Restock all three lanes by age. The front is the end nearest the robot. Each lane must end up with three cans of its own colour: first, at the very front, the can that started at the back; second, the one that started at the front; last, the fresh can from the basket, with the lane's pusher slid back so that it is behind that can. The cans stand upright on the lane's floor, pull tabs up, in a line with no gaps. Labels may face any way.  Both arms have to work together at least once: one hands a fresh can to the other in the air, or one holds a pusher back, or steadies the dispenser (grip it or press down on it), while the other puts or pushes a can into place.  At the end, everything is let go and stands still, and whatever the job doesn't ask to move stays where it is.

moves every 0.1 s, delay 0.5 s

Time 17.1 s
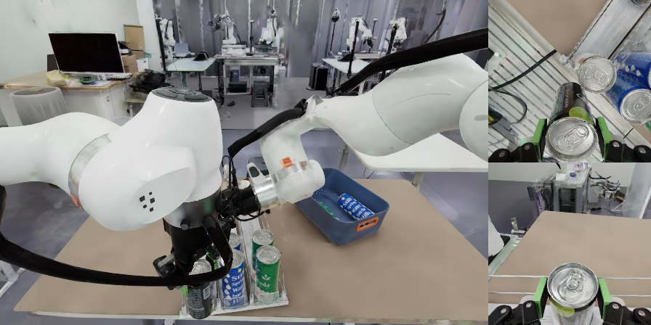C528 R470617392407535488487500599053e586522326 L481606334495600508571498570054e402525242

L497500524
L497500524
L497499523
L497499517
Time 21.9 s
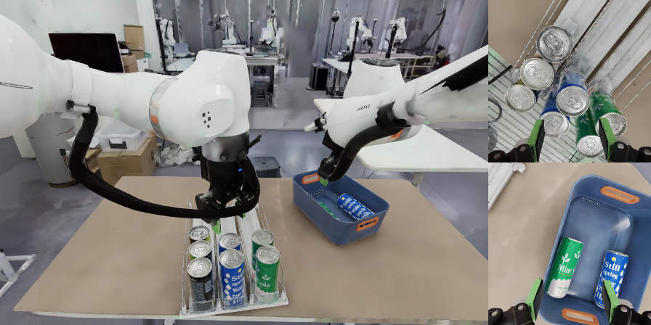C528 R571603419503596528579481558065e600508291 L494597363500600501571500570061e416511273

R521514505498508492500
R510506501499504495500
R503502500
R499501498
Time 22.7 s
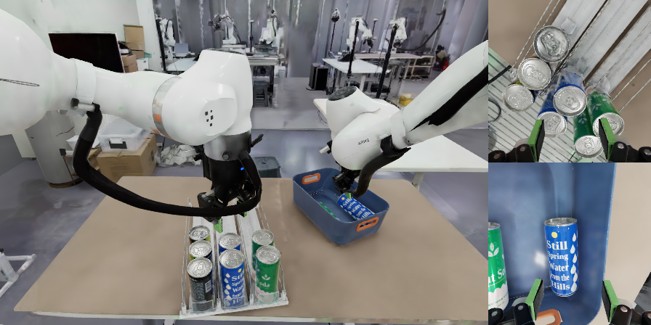C528 R593618426536592516584461536065e605511310 L495597364499600500571500570061e416510274

hold
hold
hold
R502506500 L499506500
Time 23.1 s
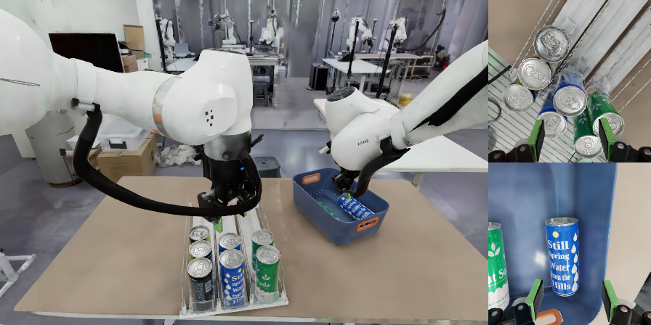C528 R593618425536592516584460536065e605511310 L495597364499600500571500570061e416510275

R503512500500498500500 L499511500
R504519502501497500500 L500518500
R505521502501497499500 L500520500
R506522502 L500521500
R504522502501498499500 L500520501
R503521503 L501518501
R502519501501498500500 L500517501
R501517502 L500516501
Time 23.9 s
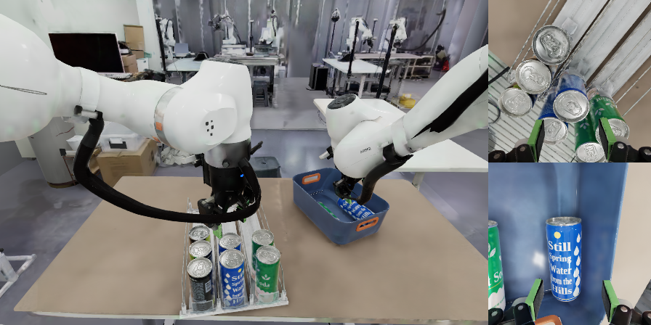C528 R594623425537591517583459538065e605511312 L494602364499600500571501570061e417510276

R500515501 L500516501
R499513501 L500515501
R499510501 L500514501
R499506501498500503500 L500511500
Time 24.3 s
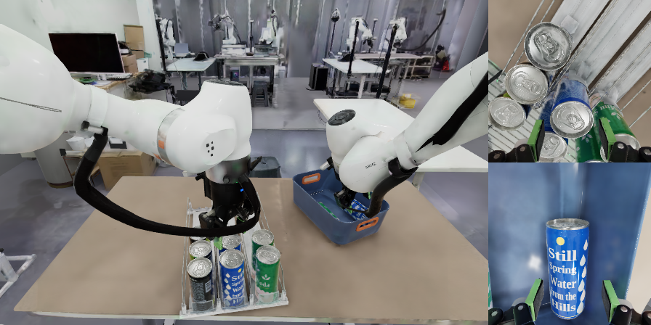C528 R596631425538591518581458540065e607513316 L494610364499600500571501570061e417510278

R498504500497500506500 L500508500
R496502500495500509500 L500504501500500499460
R494502498495500510500 L500502501500500499460
R492502497495501509500 L500502501500500499460
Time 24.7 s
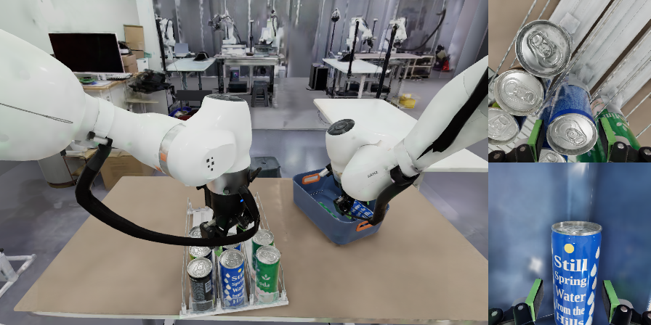C528 R596637425538591519581458541065e608514319 L494616364499600500571501570061e418510280

R493503497496501508500 L499502500500500500460
R492503497497502507500 L499502500500500500460
R491503497497503507500 L499502500500500500460
R492503498497503505500
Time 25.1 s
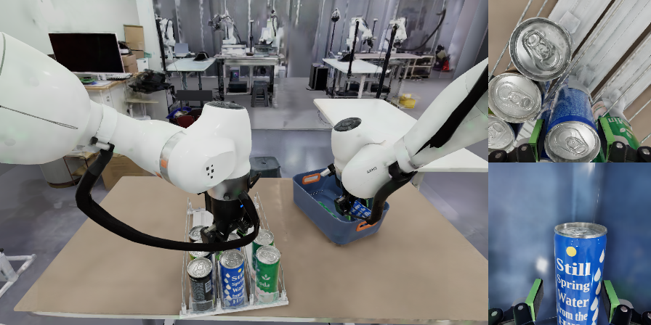C528 R595638425528595514585469542065e609514319 L494618364499600500571500570054e418509281

R493502499498502504500
R496501500
R497501500
hold
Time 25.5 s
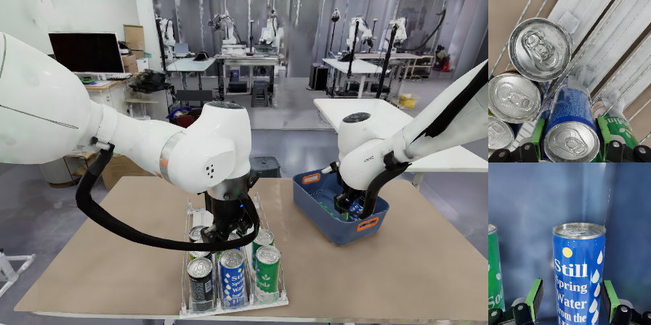C528 R593639423520597509589478541065e610514319 L494618364499600500571500570054e418509282

hold
hold
hold
hold
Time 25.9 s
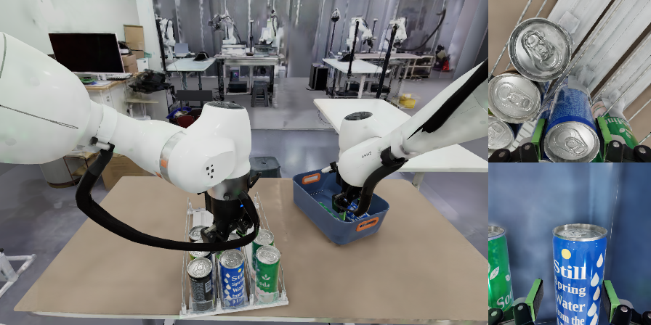C528 R591639423517598507590482539065e610515320 L494618364499600500571500570054e418509282

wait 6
R498499507495501497494
R496499514490502494494
R494498523486503491500
R494498526485503490500
R497496521488503492500 L499499501
R497496517491502494500 L499497501500499500490
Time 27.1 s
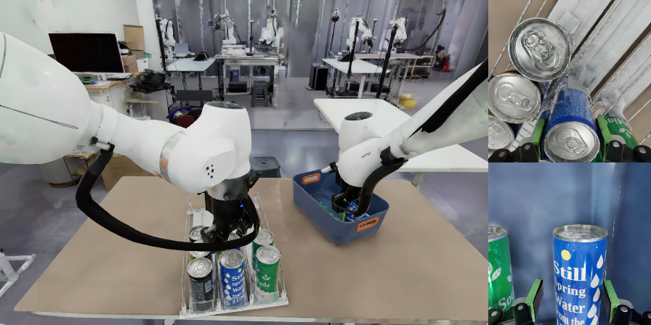C528 R591639423517598505590483539064e610517324 L494618364499600500571500570054e418509282

R502498509496501496500 L499494502500497500490
R502499505 L499491503500496500490
R502501502 L499491507500493500490
R503501501 L498491510500490500490
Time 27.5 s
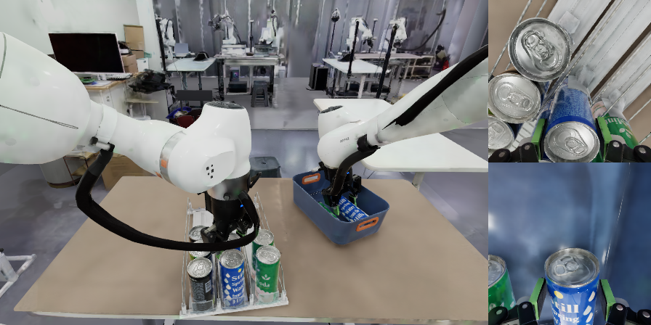C528 R588640430526596487590481540059e610525336 L494618364499600500571500570054e418509282

R503501501501500499460 L497493516501487500490
R502500501501500499460 L497494520501484500490
R502499501501500499460 L497495522501486500490
R502499500500500499460 L497496523501490500490
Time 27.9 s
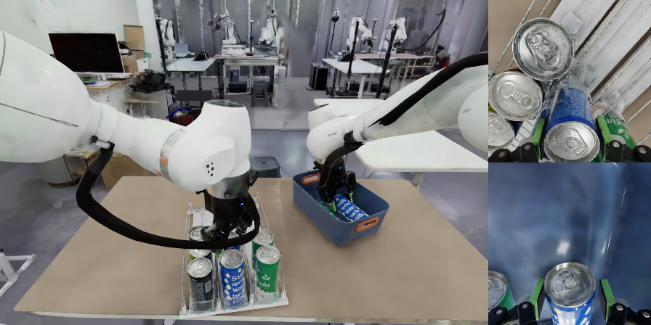C528 R587640434529594481590480540059e609531343 L494617364499600499566501575054e418509282

R502493500500500499460 L497496522501495501490
R502487500500500499460 L497497522
R501479500 L497497523
R500476500 L496496524
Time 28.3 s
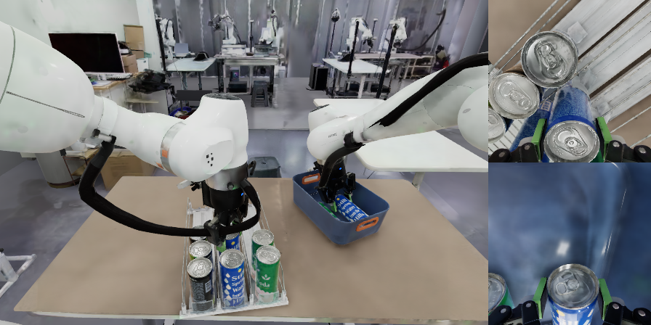C528 R587640434529594481590480540054e609531343 L493616370500600499550501587054e419509286

R498472499499500502490 L496496526
R498468498499499503490 L496496527
R496460497498497505490 L496496528
R494456496498496506490 L496496527
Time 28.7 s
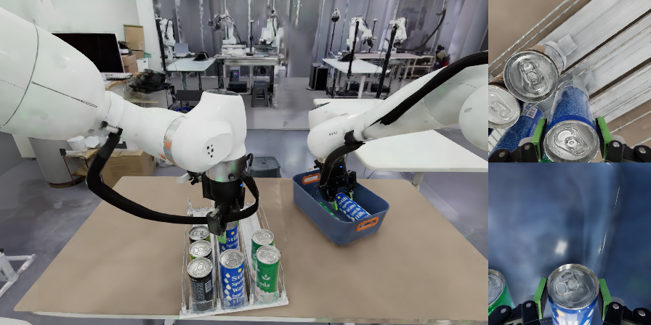C528 R588636434530593482589479540054e609530342 L492616378500600499546501589054e419509293

R491455495498496508490 L496496527
R490456494497495509490 L496496527
R489462493497494510490 L496496528
R488467494497493510490 L496496527
